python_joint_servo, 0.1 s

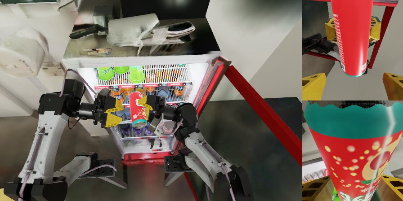R joints 20 44 18 49 -57 -63, 164 -21 313, 17 96 22, 10 -23 97, 54. L joints -6 59 68 -85 77 -22, 125 53 335, -4 -97 -23, 11 -23 97, 75. Camera -151 -48 852, 53 -3 -84, -6 -100 0
right.servo_j([0.355, 0.764, 0.307, 0.849, -1.002, -1.092])
right.gripper.move(0.054)
left.servo_j([-0.108, 1.024, 1.187, -1.478, 1.339, -0.385])
left.gripper.move(0.075)

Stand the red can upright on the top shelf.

right.servo_j([0.351, 0.788, 0.348, 0.813, -1.021, -1.109])
right.gripper.move(0.035)
left.servo_j([-0.113, 1.033, 1.190, -1.492, 1.346, -0.382])
